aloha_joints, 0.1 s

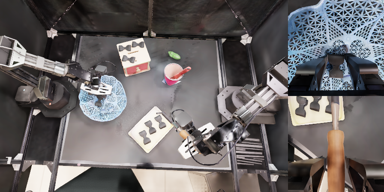R joints 41 4 3 -9 87 92, -214 -175 203, 15 5 -99, 65 -76 6, 29. L joints 5 -9 56 1 41 -78, 25 249 24, -1 -1 -100, -18 -98 1, 33. Camera -298 9 964, 33 1 -94, 4 -100 0
[0.082, -0.149, 0.974, 0.015, 0.722, -1.357, 0.62, 0.717, 0.071, 0.054, -0.161, 1.517, 1.598, 0.55]

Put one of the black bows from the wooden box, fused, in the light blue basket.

[0.082, -0.149, 0.974, 0.015, 0.722, -1.357, 0.36, 0.717, 0.071, 0.054, -0.161, 1.517, 1.598, 0.00]
